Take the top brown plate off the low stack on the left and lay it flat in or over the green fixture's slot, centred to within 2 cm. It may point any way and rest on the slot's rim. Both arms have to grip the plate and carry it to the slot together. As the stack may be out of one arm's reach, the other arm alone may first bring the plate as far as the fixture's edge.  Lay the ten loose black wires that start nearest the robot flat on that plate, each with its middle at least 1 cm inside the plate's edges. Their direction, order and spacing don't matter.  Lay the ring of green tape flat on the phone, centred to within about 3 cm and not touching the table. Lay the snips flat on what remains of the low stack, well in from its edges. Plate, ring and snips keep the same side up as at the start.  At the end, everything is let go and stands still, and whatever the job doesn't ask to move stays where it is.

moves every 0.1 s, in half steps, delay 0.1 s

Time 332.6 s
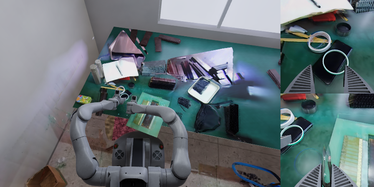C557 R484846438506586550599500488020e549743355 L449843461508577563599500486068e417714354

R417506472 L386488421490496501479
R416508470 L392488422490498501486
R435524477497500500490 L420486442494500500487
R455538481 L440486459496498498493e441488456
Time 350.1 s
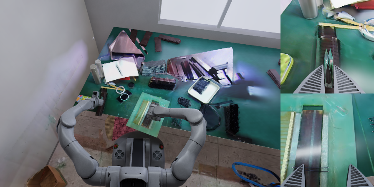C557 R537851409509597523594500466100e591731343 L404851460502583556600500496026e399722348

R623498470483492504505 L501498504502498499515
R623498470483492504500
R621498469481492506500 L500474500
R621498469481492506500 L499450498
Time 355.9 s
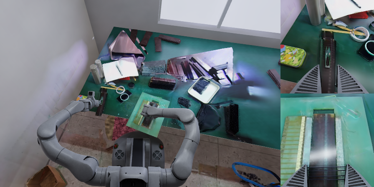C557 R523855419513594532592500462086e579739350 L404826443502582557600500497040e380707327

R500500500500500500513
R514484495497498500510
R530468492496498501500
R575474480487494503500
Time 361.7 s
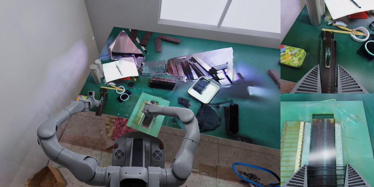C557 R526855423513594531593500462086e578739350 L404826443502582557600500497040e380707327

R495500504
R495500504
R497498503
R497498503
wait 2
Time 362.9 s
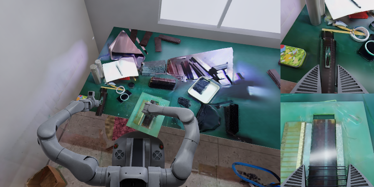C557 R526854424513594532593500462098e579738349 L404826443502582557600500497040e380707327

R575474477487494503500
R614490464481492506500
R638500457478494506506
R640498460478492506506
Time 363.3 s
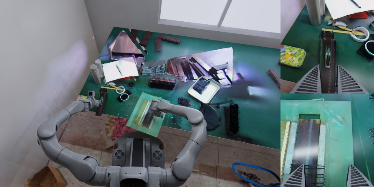C557 R541851418508597523594500467099e589734344 L404826443502582557600500497040e380707327

R640498460478492506506
R642498459478492506500
R636500458478492506500
R630502458478492506500
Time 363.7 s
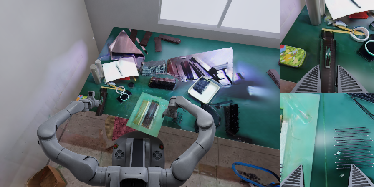C557 R568851410502600508596500473105e599734337 L404826443502582557600500497040e380707327

R583526467487496503500
R541550477493498501500e496544501
R514538483e494534502
R505520482
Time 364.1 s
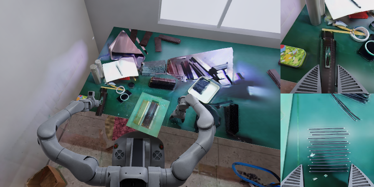C557 R582856407500600502597500477105e600738336 L404826443502582557600500497040e380707327

R502504490
R502502493
R502502493
R502502493
R503502495
R503502495
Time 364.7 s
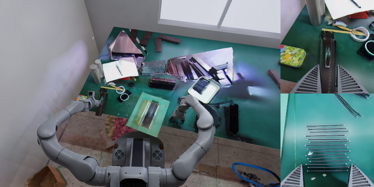C557 R582857406500600501597500476105e599739336 L404826443502582557600500497040e380707327

hold
hold
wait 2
R500500500500500500495
R500500500500500500495
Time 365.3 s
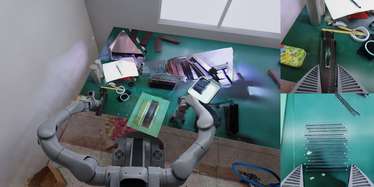C557 R583857405500600501597500477103e599739336 L404826443502582557600500497040e380707327

R500500500500500500492
R500500500500500500492
R500500500500500500492
R500500500500500500492
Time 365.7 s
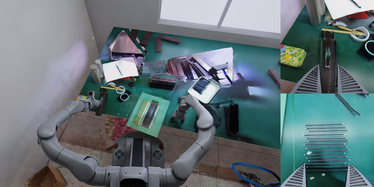C557 R583857405500600501597500477092e600739336 L404826443502582557600500497040e380707327

R500500500500500500492
R498498501500500500492
R498498501500500500492
R498496501500500500495
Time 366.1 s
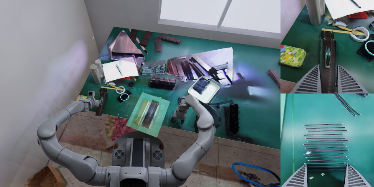C557 R583857405500600500597500477086e600739336 L404826443502582557600500497040e380707327

R498496501500500500495
R498498501500500500506
hold
hold
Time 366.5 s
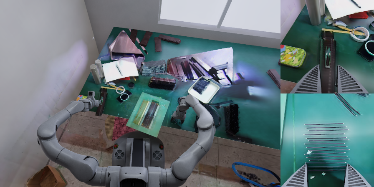C557 R582857405500600500597500477086e600739336 L404826443502582557600500497040e380707327

hold
R494476505500502500490
R487456506502502499490
R449466523510502496490
R416486541517506496490
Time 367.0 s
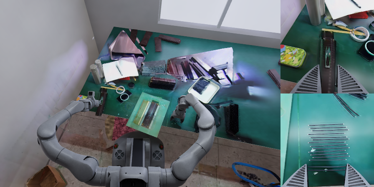C557 R579852406501600501597499476086e600737336 L404826443502582557600500497040e380707327

R399496546517508496490
R396496548517508496490
R392496546520508496490
R392500541517508496490
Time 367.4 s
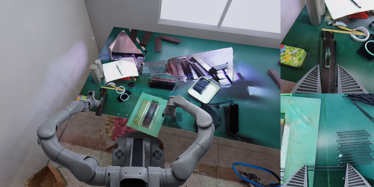C557 R558851416506599515595499469086e596735339 L404826443502582557600500497040e380707327

R392500541517506496490
R391500542517506496490
R391502539517506496490
R393502538517506496490
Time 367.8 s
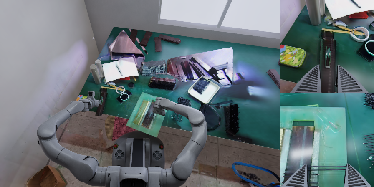C557 R541850424511596525593499465086e588737345 L404826443502582557600500497040e380707327

R423520525511504498490
R452534515507502499490
R478524508
R487510503
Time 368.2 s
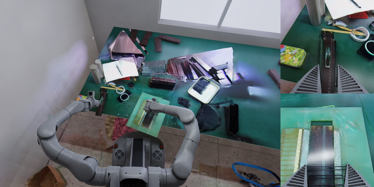C557 R528854428514594531593499462086e578741350 L404826443502582557600500497040e380707327

R495500507
R495500507
R494500505
R495500504
R495498504
R497498503
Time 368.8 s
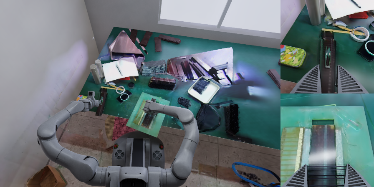C557 R528855428514594532593499462086e577742350 L404826443502582557600500497040e380707327

hold
hold
hold
R500500500500500500514
R500500500500500500514
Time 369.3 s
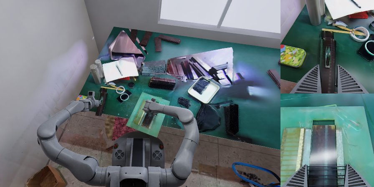C557 R527855428513594532593500462089e578741350 L404826443502582557600500497040e380707327

R514484495496500501510
R529468491494498502500
R572474477487494503500
R610490462481492506500
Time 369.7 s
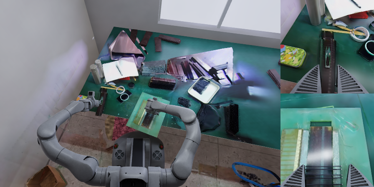C557 R531852427511595529593500463098e581739348 L404826443502582557600500497040e380707327

R635498457478492506506
R639498456478490506506
R640498457478490506506
R641498454478490506500
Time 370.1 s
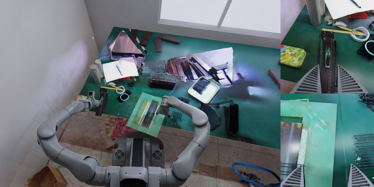C557 R559851417504599513596500472104e594736341 L404826443502582557600500497040e380707327

R633500455478490506500
R628502455478492506500
R583528465486496502500
R536550477492498499500
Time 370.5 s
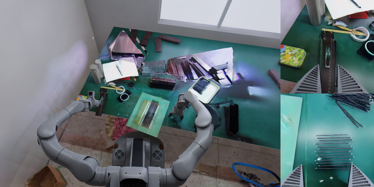C557 R581852411500600503597500477105e596738339 L404826443502582557600500497040e380707327

R508536485
R502514490
R499502496
hold
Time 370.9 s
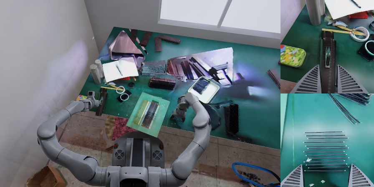C557 R584857409500600500597500477105e595742339 L404826443502582557600500497040e380707327

R499500496
R499500496
hold
hold
hold
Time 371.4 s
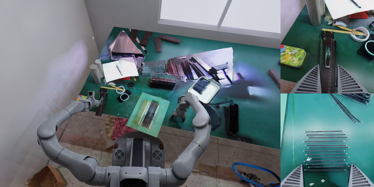C557 R584857409500600500597500478105e595742339 L404826443502582557600500497040e380707327

R500500500500500500495
R500500500500500500495
R500500500500500500492
R500500500500500500492
R500500500500500500492
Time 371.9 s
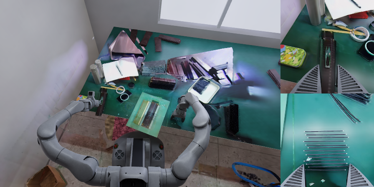C557 R584857409500600500597500478093e595742339 L404826443502582557600500497040e380707327

R500500500500500500492
R500500500500500500492
R502500499500500500492
R502500499500500500492
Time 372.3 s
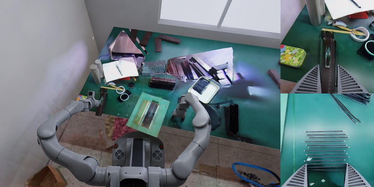C557 R584857409500600500597500478086e595742339 L404826443502582557600500497040e380707327

R500500500500500500495
R500500500500500500495
R502500499500500500506
hold
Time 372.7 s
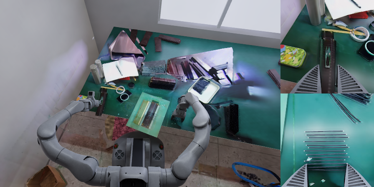C557 R584857409500600500597500478086e595741339 L404826443502582557600500497040e380707327

hold
hold
R494478502502500499490
R488456505
R453464528511506498490
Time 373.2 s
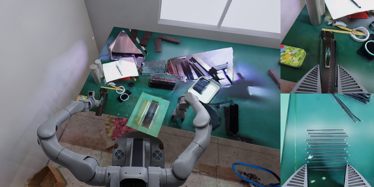C557 R582855409500600500598500478086e596740339 L404826443502582557600500497040e380707327

R422484541517510496490
R405492543517510496490
R405494546516508494490
R396494548517508496490
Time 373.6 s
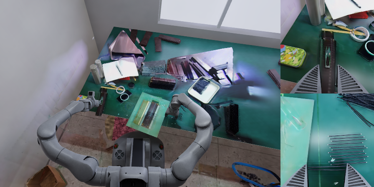C557 R565852417504599511596499472086e595737340 L404826443502582557600500497040e380707327

R395496547519508494490
R398500541517508496490
R395500538517508496490
R398502538516508494490
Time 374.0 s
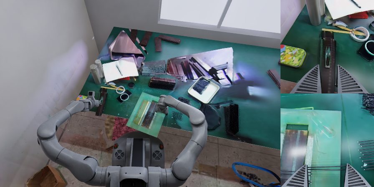C557 R547851426509597523594499467086e588737345 L404826443502582557600500497040e380707327

R397502537514508495490
R426518525510506496490
R458536513506504498490
R486526505
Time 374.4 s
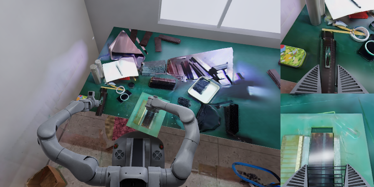C557 R530854433513594531593500463086e577741350 L404826443502582557600500497040e380707327

R496510501
hold
hold
hold
hold
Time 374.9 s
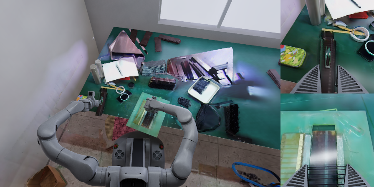C557 R529855433513594531593500462085e575743351 L404826443502582557600500497040e380707327

hold
hold
R500500500500500500514
R500498500500500500514
R500480500500500500511
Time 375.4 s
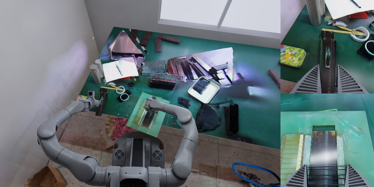C557 R529855433513594531593500462092e575742351 L404826443502582557600500497040e380707327

R500462497
R502438485
R502424472
R504420462
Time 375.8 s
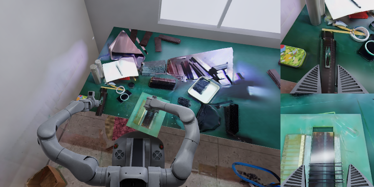C557 R530846429514594531593499462098e579736350 L404826443502582557600500497040e380707327

R506422455
R506438461
R509452471
R505472485
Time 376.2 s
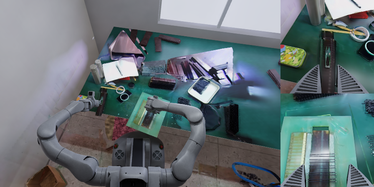C557 R530835422513594531593500462098e585728347 L404826443502582557600500497040e380707327

R505486496
R506498498
R505500496
R505500496
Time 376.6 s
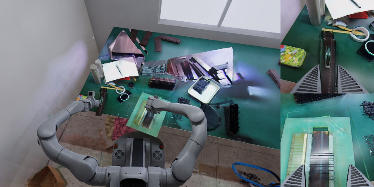C557 R530832421513594532593500462098e586725346 L404826443502582557600500497040e380707327

R505500496
R503498497
hold
hold
hold
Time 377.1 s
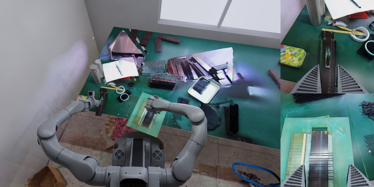C557 R530832421513594532593500462098e586725346 L404826443502582557600500497040e380707327

hold
hold
hold
hold
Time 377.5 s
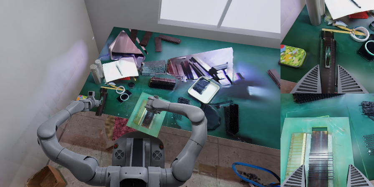C557 R531832421513594532592500462098e586725346 L404826443502582557600500497040e380707327

hold
hold
hold
hold
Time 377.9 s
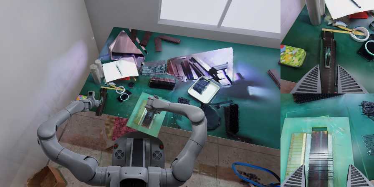C557 R531832421513594532592500462098e586725346 L404826443502582557600500497040e380707327

hold
hold
hold
hold
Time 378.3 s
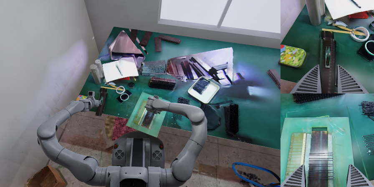C557 R531832421513594532592500462098e586725346 L404826443502582557600500497040e380707327

done
